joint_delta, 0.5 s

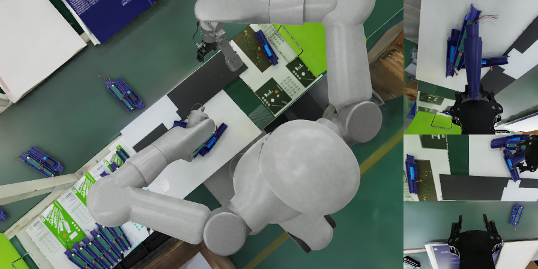R joints 112 25 -127 -79 8 -48 58, 454 -114 218, -6 6 -100, -7 100 7, 56. L joints -94 30 120 -118 61 -43 -34, 288 49 99, 8 -18 -98, 86 51 -3, 30. Camera 187 141 1274, 5 -4 -100, -64 -77 0

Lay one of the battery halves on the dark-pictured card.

R478488494556624484522500 L509636486449433621473470
